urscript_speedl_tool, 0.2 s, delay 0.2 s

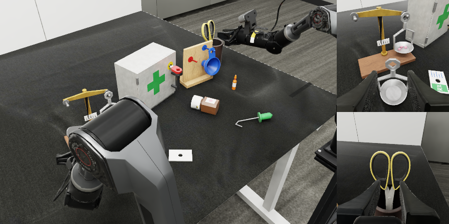R 215 525 1127, -74 14 66, 67 0 75, 28. L -192 558 551, -13 34 93, 99 1 13, 42. Camera 685, 0 64 77, 100 1 0

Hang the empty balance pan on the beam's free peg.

speedl(in_tool([0.000, 0.000, 0.000, 0.00, 0.00, 0.00]), a=5) # right
rq_move(185) # right
speedl(in_tool([-0.001, 0.002, 0.045, -0.02, 0.00, -0.01]), a=5) # left
rq_move(153) # left
